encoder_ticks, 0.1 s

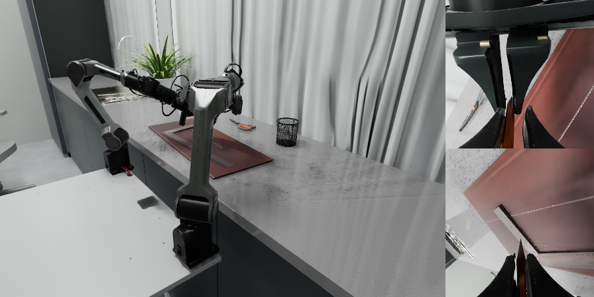R joints 35 111 -100 43 53 54, 324 115 124, 9 73 -68, -55 -53 -64, 7. L joints -43 63 -39 61 21 -20, 300 127 130, 83 -34 -44, -56 -45 -70, 15. Camera -288 -780 430, 55 73 -39, 80 -60 0
2450,3316,906,2537,2649,2664,7,1560,2769,1605,2741,2286,1819,15

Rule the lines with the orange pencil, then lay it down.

2455,3318,900,2543,2656,2660,0,1564,2767,1607,2742,2283,1797,14
